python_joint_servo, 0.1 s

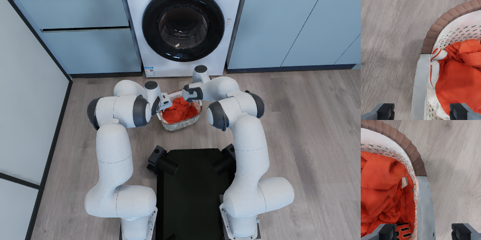R joints 11 55 2 -87 -3 142 39, 677 -96 158, 1 0 -100, 35 -94 0, 54. L joints -2 41 -5 -116 9 157 11, 579 172 157, 0 0 -100, 34 -94 0, 56. Camera -114 19 1321, 48 1 -88, -3 -100 -2
right.servo_j([0.193, 0.956, 0.033, -1.525, -0.053, 2.484, 0.681])
right.gripper.move(0.054)
left.servo_j([-0.040, 0.717, -0.084, -2.023, 0.154, 2.741, 0.194])
left.gripper.move(0.056)

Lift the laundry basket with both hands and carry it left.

right.servo_j([0.185, 0.845, 0.040, -1.577, -0.044, 2.420, 0.680])
right.gripper.move(0.078)
left.servo_j([-0.015, 0.593, -0.111, -2.068, 0.133, 2.651, 0.213])
left.gripper.move(0.078)
